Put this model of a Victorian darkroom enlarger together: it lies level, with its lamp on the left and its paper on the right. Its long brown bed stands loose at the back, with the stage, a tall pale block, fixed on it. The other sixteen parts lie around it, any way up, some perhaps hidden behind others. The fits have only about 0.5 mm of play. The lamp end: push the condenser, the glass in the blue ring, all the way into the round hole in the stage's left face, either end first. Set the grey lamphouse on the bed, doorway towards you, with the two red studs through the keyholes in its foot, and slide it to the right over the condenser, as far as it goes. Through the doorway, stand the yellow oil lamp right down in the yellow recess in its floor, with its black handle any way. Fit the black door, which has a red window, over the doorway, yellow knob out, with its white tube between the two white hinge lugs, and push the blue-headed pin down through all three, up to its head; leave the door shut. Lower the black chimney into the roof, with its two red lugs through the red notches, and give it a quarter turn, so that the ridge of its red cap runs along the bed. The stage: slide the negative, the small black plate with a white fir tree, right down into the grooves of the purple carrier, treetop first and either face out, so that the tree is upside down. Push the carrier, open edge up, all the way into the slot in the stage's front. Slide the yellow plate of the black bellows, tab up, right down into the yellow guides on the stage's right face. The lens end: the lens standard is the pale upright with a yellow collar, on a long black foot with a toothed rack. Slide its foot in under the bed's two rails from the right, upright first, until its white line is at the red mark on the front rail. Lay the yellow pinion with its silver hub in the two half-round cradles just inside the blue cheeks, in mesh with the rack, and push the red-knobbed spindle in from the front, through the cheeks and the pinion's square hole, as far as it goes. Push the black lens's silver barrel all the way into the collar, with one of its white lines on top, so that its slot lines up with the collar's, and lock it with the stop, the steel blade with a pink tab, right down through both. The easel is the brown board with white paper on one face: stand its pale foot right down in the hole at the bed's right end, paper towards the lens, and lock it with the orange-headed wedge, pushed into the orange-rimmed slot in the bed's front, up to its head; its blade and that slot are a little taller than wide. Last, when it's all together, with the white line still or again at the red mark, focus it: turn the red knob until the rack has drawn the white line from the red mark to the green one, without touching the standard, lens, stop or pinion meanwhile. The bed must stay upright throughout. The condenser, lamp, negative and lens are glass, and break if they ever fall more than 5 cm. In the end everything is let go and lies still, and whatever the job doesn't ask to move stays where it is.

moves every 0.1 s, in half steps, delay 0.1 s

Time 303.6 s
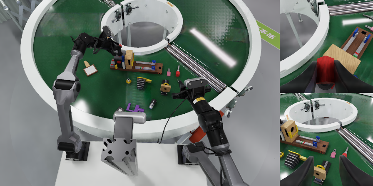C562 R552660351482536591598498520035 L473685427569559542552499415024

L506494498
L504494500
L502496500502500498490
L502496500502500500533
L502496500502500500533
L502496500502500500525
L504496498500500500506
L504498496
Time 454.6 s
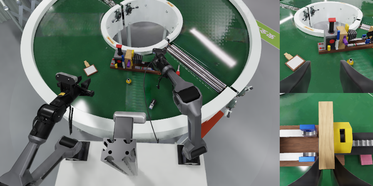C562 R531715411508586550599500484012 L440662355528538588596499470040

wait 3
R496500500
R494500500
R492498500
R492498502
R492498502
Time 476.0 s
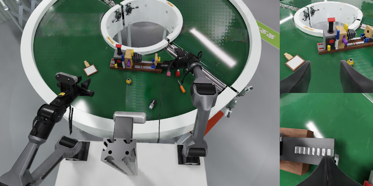C562 R551723418467584543594535504000 L440662355528538588596499470040

R502486498
R512486501
R526488503
R536490506
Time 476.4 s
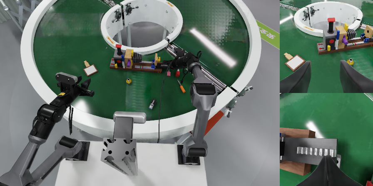C562 R550722418466584543594535504000 L440662355528538588596499470040

R542494508
R536494506
R526498505
R518502505
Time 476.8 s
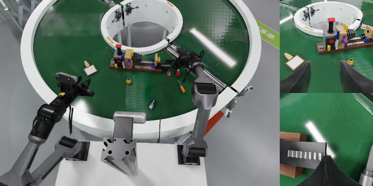C562 R555723419467584542594535504000 L440662355528538588596499470040

R514500503
R512500501
R510500502
R510500504
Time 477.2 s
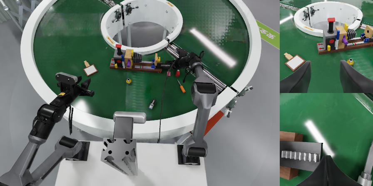C562 R555725419467585541594535504000 L440662355528538588596499470040

R510502502
R508502500
R508498500
R508496500
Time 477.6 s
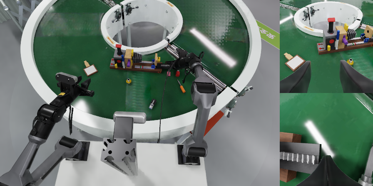C562 R555726420467584542594535504000 L440662355528538588596499470040

R508494500
R508492500
R508492500
R508492500
R508492500
R508494498
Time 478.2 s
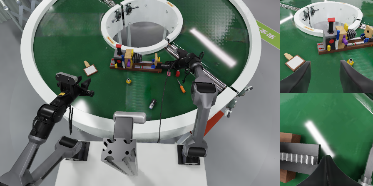C562 R555727420467584542594535505000 L440662355528538588596499470040

R504494498
R500494498
R498494498
R500494500
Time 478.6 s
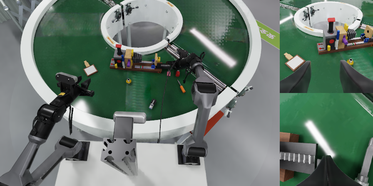C562 R556727420466584542594535504000 L440662355528538588596499470040

R500494500
R500494502
R500496502
hold
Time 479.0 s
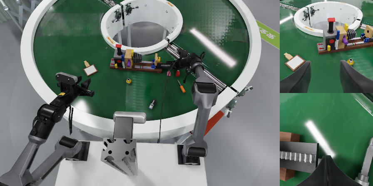C562 R556726419466584542593535505000 L440662355528538588596499470040

hold
R496500500
R492500500
R490500500
R488500501
R488502497
R488502497
R490502492
R492506490
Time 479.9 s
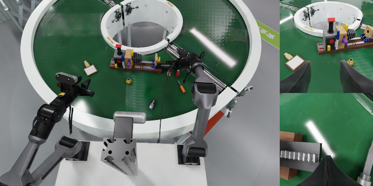C562 R555725419466584542593535505000 L440662355528538588596499470040

R492508490
R490508492
R490506496
R488506497
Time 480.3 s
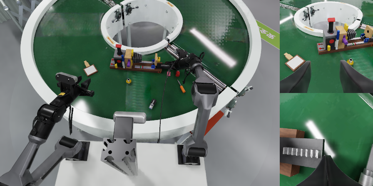C562 R554725418466584542593535505000 L440662355528538588596499470040

R488508499
R484508501
R480508501
R476508501
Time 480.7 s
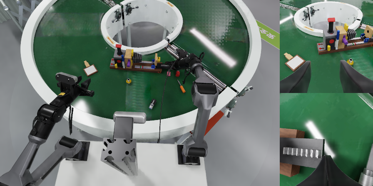C562 R554725418466584542593535505000 L440662355528538588596499470040

R472508501
R468506502
R468506500
R468506500
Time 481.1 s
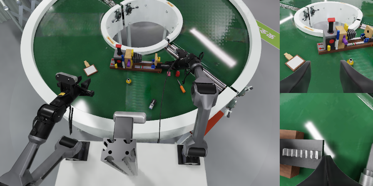C562 R554725418467584543594535503000 L440662355528538588596499470040

R468506500
R468506500
R468506500
R470506499
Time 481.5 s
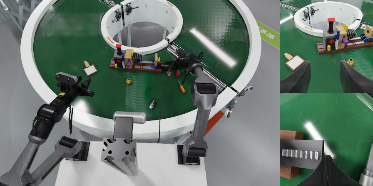C562 R554725418468584543594534503000 L440662355528538588596499470040

R474506497
R480506497
R490506496
R510504500
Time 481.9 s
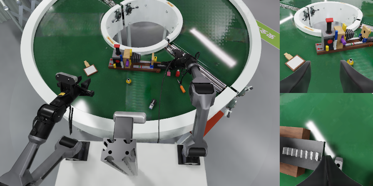C562 R547725418466584542593535506000 L440662355528538588596499470040

R530502503
R534502504
R528502503
R516500501
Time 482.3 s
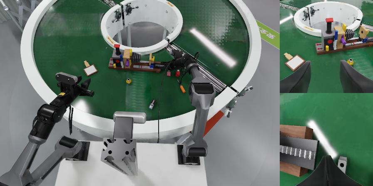C562 R548726418465584542593536505000 L440662355528538588596499470040

R508500500
hold
hold
hold
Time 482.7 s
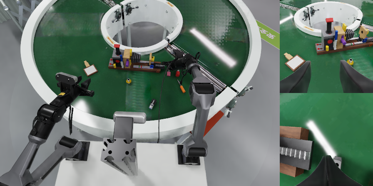C562 R549726418466584542593535504000 L440662355528538588596499470040

R498494504
R494486508
R489484513
R485486513
